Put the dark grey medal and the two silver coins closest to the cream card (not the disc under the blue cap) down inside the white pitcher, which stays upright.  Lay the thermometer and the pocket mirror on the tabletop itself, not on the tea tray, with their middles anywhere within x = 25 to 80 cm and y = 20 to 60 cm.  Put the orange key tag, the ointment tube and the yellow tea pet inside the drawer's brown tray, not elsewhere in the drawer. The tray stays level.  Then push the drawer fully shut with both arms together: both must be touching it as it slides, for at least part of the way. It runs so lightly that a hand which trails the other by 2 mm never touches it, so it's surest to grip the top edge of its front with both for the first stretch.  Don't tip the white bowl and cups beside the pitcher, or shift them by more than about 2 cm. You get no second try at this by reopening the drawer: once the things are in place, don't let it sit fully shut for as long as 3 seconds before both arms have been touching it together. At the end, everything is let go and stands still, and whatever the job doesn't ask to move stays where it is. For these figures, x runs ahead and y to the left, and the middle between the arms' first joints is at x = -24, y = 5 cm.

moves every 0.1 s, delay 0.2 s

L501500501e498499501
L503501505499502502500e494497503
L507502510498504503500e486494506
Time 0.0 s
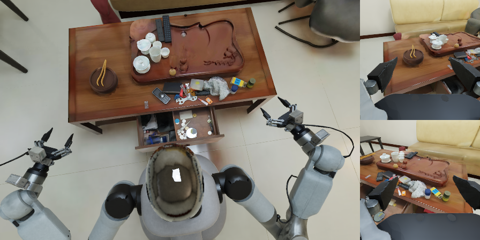C575 R594699321450525583585498552092e608722182 L373700291523525594597500476093e402719152

L511504515497507505500e480491509
L513506518496509506500e474488513
L517507522495510508500e469485517
L521509526494512509500e465482522
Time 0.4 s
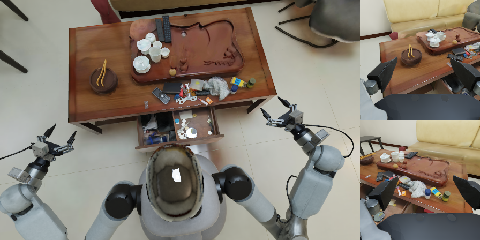C575 R594699321450525583585498552092e608722182 L376701296528530591595505469093e396716155

L526510529493514510500e462479528
L529513530493516511500e461477533
L533516530493518513500e461476539
L537519531493519513500e462475545
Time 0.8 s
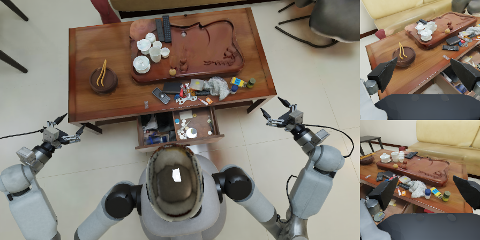C575 R594699321450525583585498552092e608722182 L386705307539542582586514452093e381709166

L541521531493520514500e464474552
L544524529492521515500e467473558
L548526527492522515500e471473565
L551529524493523515500e477475569
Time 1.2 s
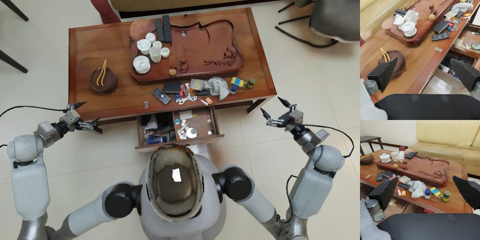C575 R594699321450525583585498552092e608722182 L402713320549559564565524428093e366698186

L554532521493524516500e484477574
L556534517493525516500e491478578
L558534514494526515500e499481580
L559535510495526515500e507483581
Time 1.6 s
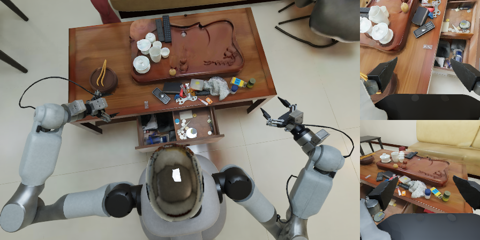C575 R594699321450525583585498552092e608722182 L424725329551576540531527409093e358688215

L560536506496526516500e515487581
L560536501496526515500e523490580
L561536496497526514500e530493576
L559535493498526514500e537496572
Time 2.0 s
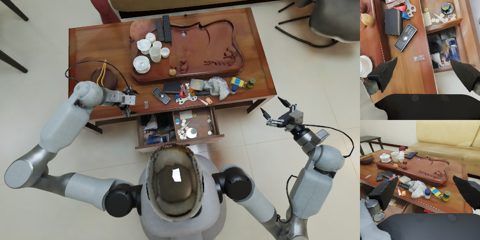C575 R594699321450525583585498552092e608722182 L448739333542589517488524404093e362681249

L559534489498526513500e543500568
L557531487499525512500e548502562
L555530484500524511500e551504555
L553527482501523510500e552506548
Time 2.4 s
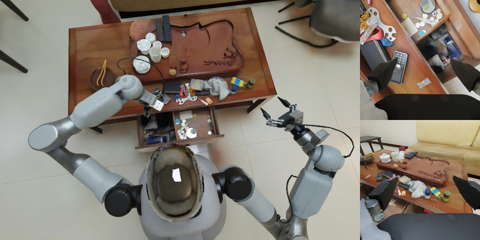C575 R594699321450525583585498552092e608722182 L473753330527596502449516415093e378680278

L550525479501522509500e554507541
L548522478501521508500e553508535
L544520478501519507500e551508529
L540518478502517506500e548508523
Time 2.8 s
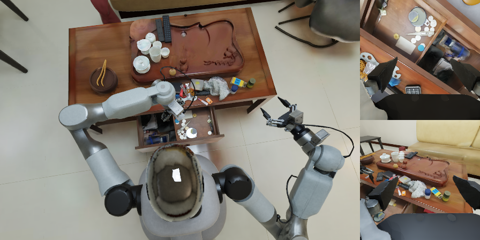C575 R594699321450525583585498552092e608722182 L495763322512599497423508437093e399682297

L535515480502515505500e543508517
L531512480502514504500e539507513
L525510484502511503500e532506509
L520508486501509503500e526505507
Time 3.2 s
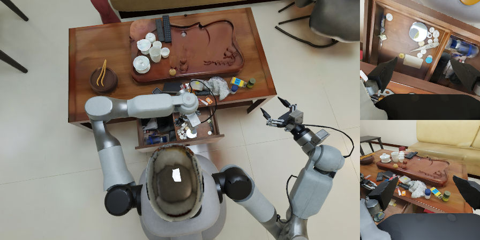C575 R594699321450525583585498552092e608722182 L511770313504600499409503458093e418685306

L514506490500506502500e519504504
L508503494500503501500e510503502
L502502499e503501501
hold
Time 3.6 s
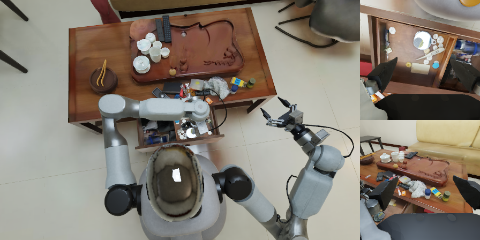C575 R594699321450525583585498552092e608722182 L518773308500600500405500469093e428686309

hold
hold
hold
L501511500500500500460
L502521501500500500460
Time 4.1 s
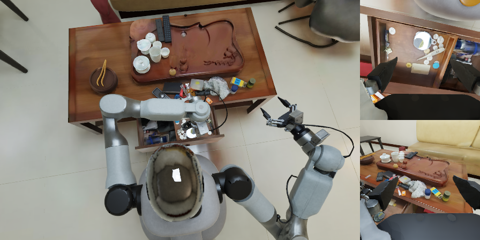C575 R594699321450525583585498552092e608722182 L519773308500600500405500469093e429687309

L502544501500500500465e509505502
L504560502500500500483e514512502
L500563503500500502494
L502557503
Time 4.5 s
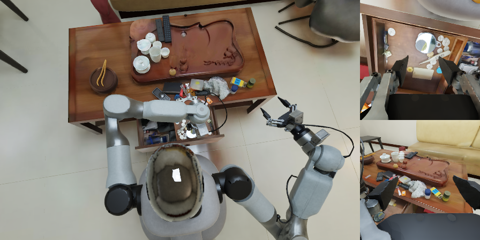C575 R594699321450525583585498552092e608722182 L520785309501600500405501469053e431690309

L501540502
L501526499
L502510501
L501503499
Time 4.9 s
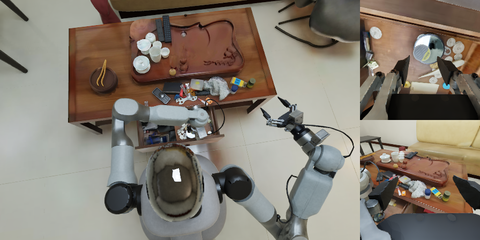C575 R594699321450525583585498552092e608722182 L521805310500600501405500469050e435701309

hold
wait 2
L500505500
L499510501
L499513500
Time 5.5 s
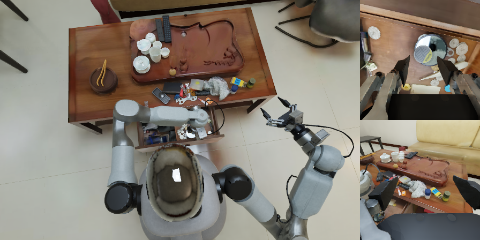C575 R594699321450525583585498552092e608722182 L521807310500600501405500469050e435705308

L499513500
L500511499
L500508500
L500504500500500500478
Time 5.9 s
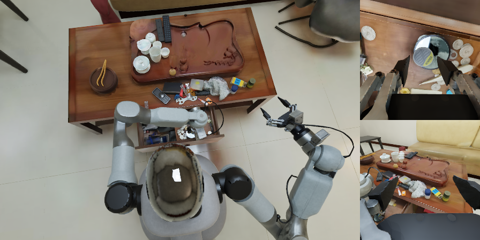C575 R594699321450525583585498552092e608722182 L521812310500600500405500469050e435708308

L500502500500500500478
L500503500500500499483
L500503500500500499488
L500503500500500500488e501497501
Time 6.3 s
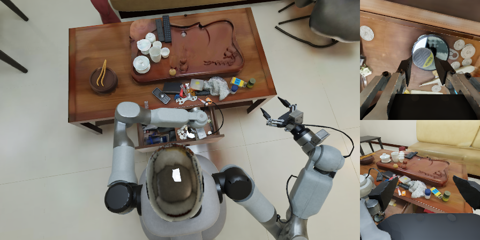C575 R594699321450525583585498552092e608722182 L521812310500600500405500469040e435709307

L500503500500500500488e501497501
L499503500
L499503500
L499503499
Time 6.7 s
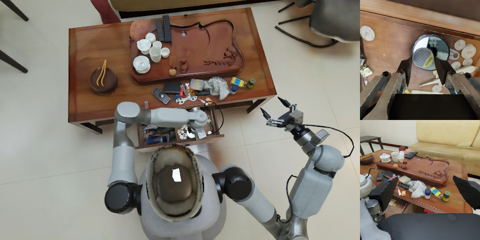C575 R594699321450525583585498552092e608722182 L521812310500600500405500469040e435709307

L499503499
L499503500
L499503500
L499503499
L499503499
L499503500
L499503500
L499503499
L499503499
L499503500
L499499500
L499496499
L499489499
L499483500
L500462501e498464506
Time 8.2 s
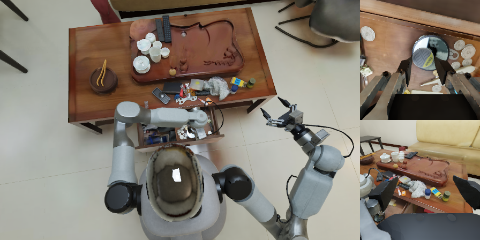C575 R594699321450525583585498552092e608722182 L521812310500600500405500469040e435707308

L500446501501499500490e497452506
L501434504504500499490
L500432500
L497430505502500499490
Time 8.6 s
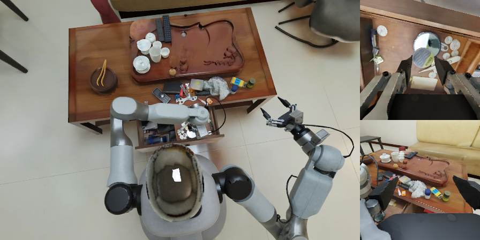C575 R594699321450525583585498552092e608722182 L521795310500600501405500468040e434695309

L494432512503499499490e490442494
L484442528504499499490e484440489
L474451543506499500490
L466467552506497500490
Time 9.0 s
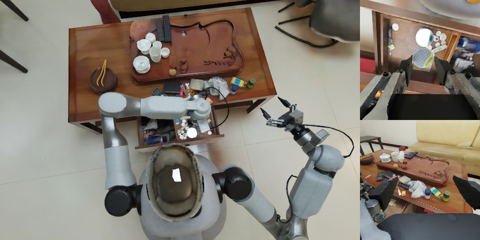C575 R594699321450525583585498552092e608722182 L519768313501600503405502468040e429677308

L465476555506497499490e475472485
L463481557505497499490e478472485
L462480559506497500490
L462481559506496499490
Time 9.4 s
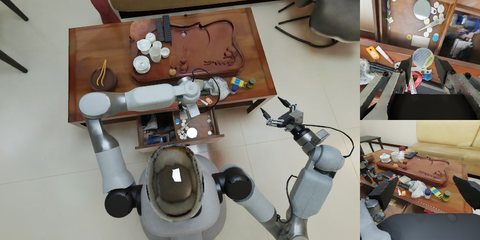C575 R594699321450525583585498552092e608722182 L506755333502599511406505467040e419664303

L463481559506496499490
L462480559505496499490e491486491
L463480559505497499490e496485492
L461479561506496499490
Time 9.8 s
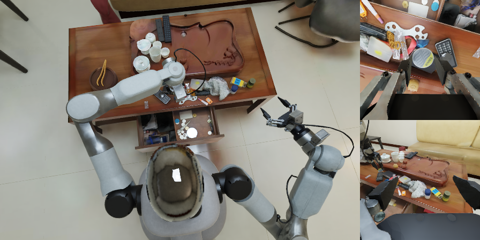C575 R594699321450525583585498552092e608722182 L491748356502598518407509464040e412660299

L460480560506496499490
L461481559506496499490
L461482559505496499490
L467489558505497499490e513504507
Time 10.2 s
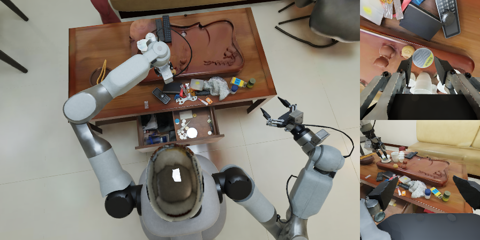C575 R594699321450525583585498552092e608722182 L477740379503597526408512463040e412657298

L472494557505497498490e519509511
L479502550504497499490
L484507546503497499490
L491508533
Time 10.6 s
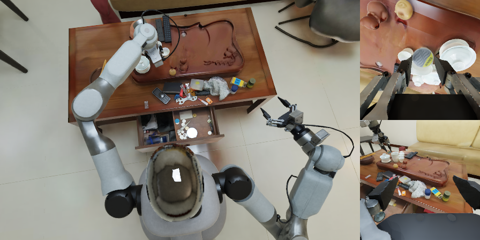C575 R594699321450525583585498552092e608722182 L465736402504595532409516462040e417660301

L492506522501497500490
L494501512
L498500504
hold
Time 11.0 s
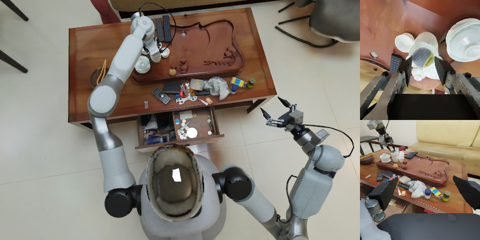C575 R594699321450525583585498552092e608722182 L462739413503594534410517460040e426666305

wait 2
L499507504
L499514508
L499519508
L499519508
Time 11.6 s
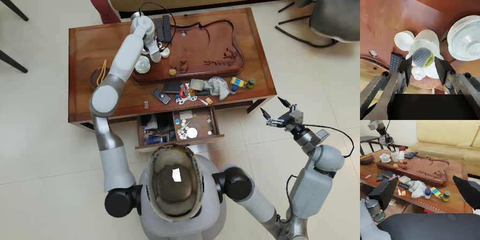C575 R594699321450525583585498552092e608722182 L462740415503594534410518459040e427668306

L499515507
L500514505
L500507503500500500514e500509502
L499503501e497506501
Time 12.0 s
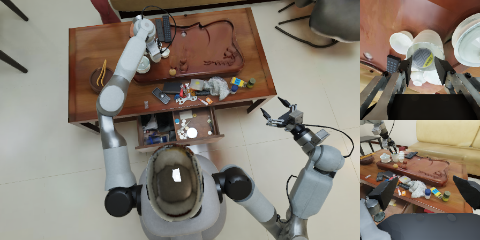C575 R594699321450525583585498552092e608722182 L462747418503594534410517459040e430672307

hold
L500500500500500499496
L501501499500500499494
L501501499500500500495
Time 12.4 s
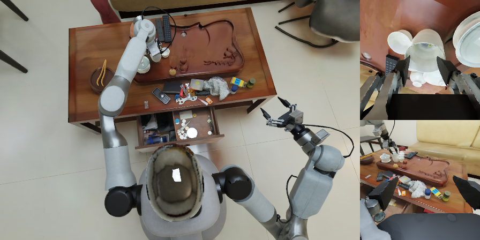C575 R594699321450525583585498552092e608722182 L462748418503594534410517459049e431674308

hold
hold
hold
hold
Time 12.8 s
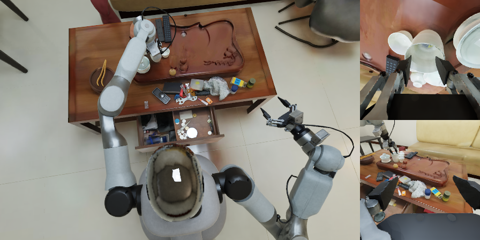C575 R594699321450525583585498552092e608722182 L462749418503594534410518459044e430674308

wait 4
L499492497
L499485494
L502473487
L504468481
L508474471499503500500
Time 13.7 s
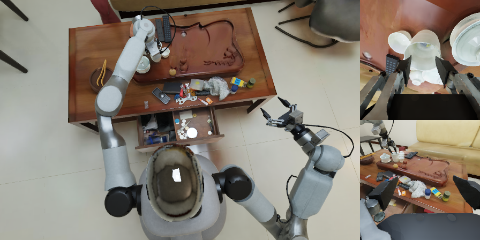C575 R594699321450525583585498552092e608722182 L461745416502594534411517459044e427672307

L512484463498504500500
L518493454496505500540
L523497448496505501540
L530505443496506501532
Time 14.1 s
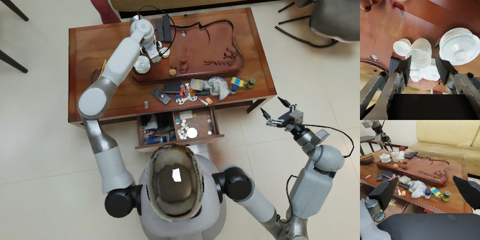C575 R594699321450525583585498552092e608722182 L463736404503595532410516460048e417664302

L536513440495507501514
L538518438494507502500
L538517439495506502500
L537517440495506501500e504485495
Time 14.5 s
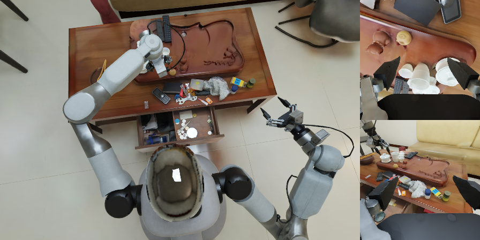C575 R594699321450525583585498552092e608722182 L474740382503597525407512464084e410659298

L537517439495507501500e508483497
L535517441495506502500
L536519439495506501500
L536518440495506501500
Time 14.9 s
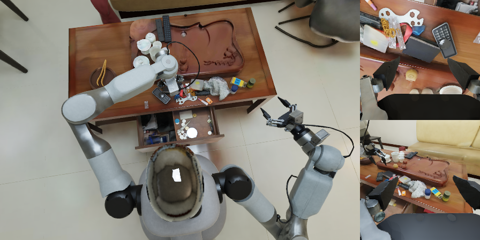C575 R594699321450525583585498552092e608722182 L488747358503598518405508470085e412655297

L536518439495506501500
L537518440495506501500e525497507
L536519440494506501500e528499508
L532527445495506502500
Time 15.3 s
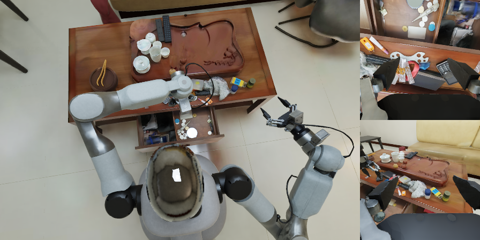C575 R594699321450525583585498552092e608722182 L502754334502599511403505476085e419654299

L531535449495506501500
L522551460496505501500
L513561474497503501500
L504568486497502501500e508563517
